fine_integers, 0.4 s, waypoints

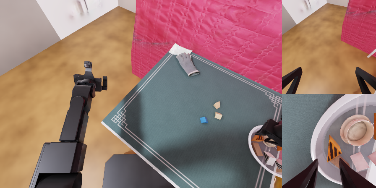R 335 -550 58, 0 1 -100, -71 -71 -1, 39. L 612 261 149, 84 8 -54, 1 -99 -14, 99. Base. Camera 218 26 667, 50 -1 -87, -1 -100 1
33462,-54996,5787,-28901,11965,48,3945,61249,26050,14853,-26538,927,-14324,9905,0,0,0

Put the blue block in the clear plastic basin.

35244,-49898,7395,-30923,4581,109,5776,61255,26037,14894,-26521,931,-14350,9905,0,0,-3
